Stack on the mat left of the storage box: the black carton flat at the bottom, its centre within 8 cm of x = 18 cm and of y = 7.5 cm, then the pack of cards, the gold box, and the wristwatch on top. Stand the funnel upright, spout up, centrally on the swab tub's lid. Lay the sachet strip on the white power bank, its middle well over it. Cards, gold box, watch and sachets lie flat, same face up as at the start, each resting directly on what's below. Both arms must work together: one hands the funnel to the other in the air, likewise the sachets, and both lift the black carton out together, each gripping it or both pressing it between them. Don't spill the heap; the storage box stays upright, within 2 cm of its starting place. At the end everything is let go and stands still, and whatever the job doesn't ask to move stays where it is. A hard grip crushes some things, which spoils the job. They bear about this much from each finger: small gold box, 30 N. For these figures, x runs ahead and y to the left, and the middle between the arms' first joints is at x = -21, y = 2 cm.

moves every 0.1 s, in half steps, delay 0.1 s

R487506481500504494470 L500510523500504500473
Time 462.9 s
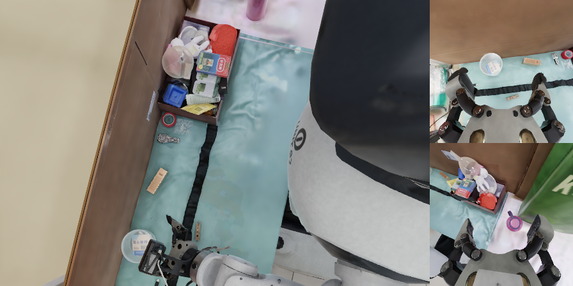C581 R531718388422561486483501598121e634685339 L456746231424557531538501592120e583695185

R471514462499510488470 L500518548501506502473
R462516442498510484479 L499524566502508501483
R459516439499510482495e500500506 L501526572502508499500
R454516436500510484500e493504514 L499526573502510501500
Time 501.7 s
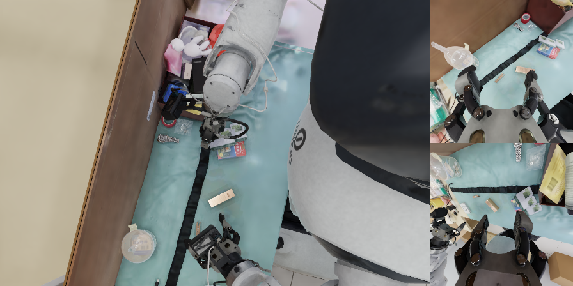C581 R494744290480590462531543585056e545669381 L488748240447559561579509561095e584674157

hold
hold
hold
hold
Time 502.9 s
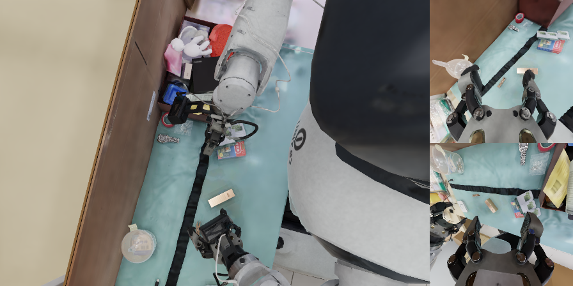C581 R497745289472587460516545588092e546667383 L491750247447554566585529544084e580676156

R517504495503484520500 L508516537488524526493
R518504491501484518500 L510516537488526526493
R520506490501482518500 L508516537490526525493
R519506493503482518500 L508516537490526525493
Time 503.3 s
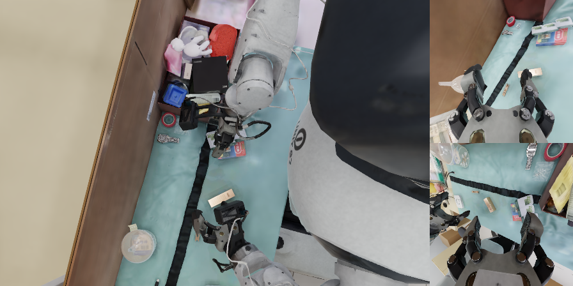C581 R500746288465584458501545589092e547665384 L493753253449550570584547528075e576679156

R521504492503484518500e497488503 L508516537491526527493
R518504491501484520500e494488502 L508516537491526527493
R518504491501482518500 L509518535488524526493
R520504490503482518500 L507516535488524526493
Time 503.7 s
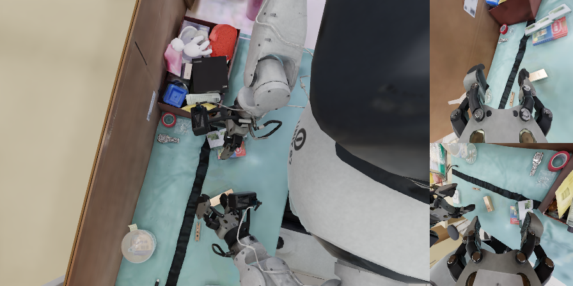C581 R503747286459579455484542589092e547664384 L495756261453546576576564508065e570683157

R518504491503484518500 L508514537490526525493
R520504490501482518500 L508514537490526525493
R520504490501482518500 L507516535488526526493
R518506491503484518500 L508516537488526526493
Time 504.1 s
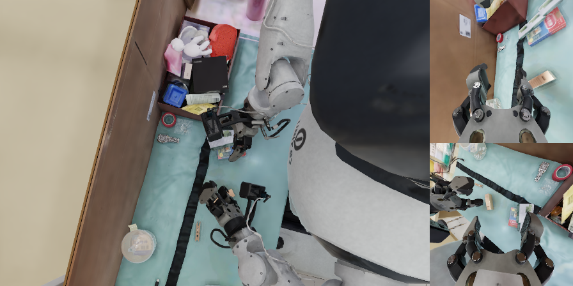C581 R507748285453574451467537587092e547663385 L498760268459544580562578489056e565687159

R518506491501484518500 L508514537490524525493
R520506490501482518500 L508514537491524527493
R521508492503484518500 L508516537491526527493
R518506491503484518500 L508516537490526525493
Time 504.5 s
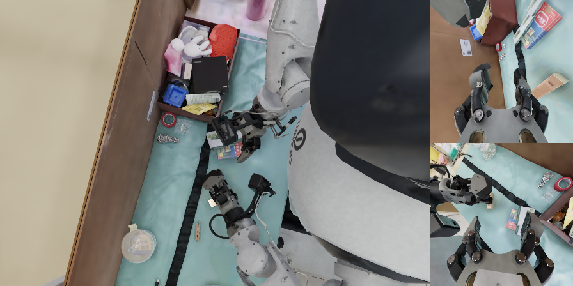C581 R510749283449567446452530583092e547664384 L500763275465543583541587473046e559690161

R513506494501490510500 L507518540488526526493
R508504498e507504502 L507520542488524526493e443516513
L503528543490524523493e434518518
L502534539491522521493
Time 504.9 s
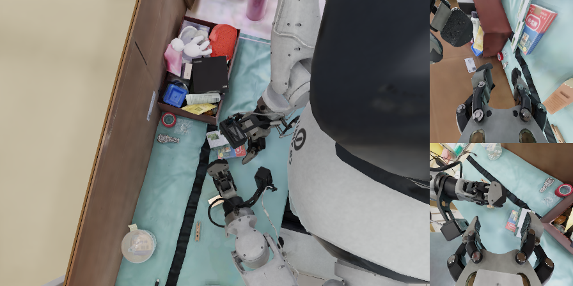C581 R512750283448565444446526580092e547665384 L502767283472544586518590460036e552694164

L498530532494516516493
L498526523496508509493e457510518
L496524516497504505493e454504513
L497522511497504503494
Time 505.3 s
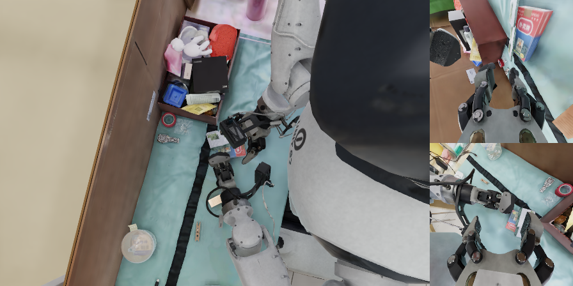C581 R512750283448565444446526580092e547665384 L502773288476544586505589456027e544697169

L496520509499504502500
L496514509
L498512507e462498506
L498510507e455494504
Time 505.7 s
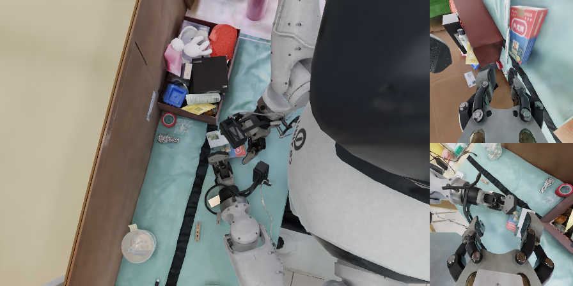C581 R512750283448565444446526580092e547665384 L502776290477545586504589455022e540698171

L497512505499504502500
L497512505
L497510505499500502500
L499504504e474496505
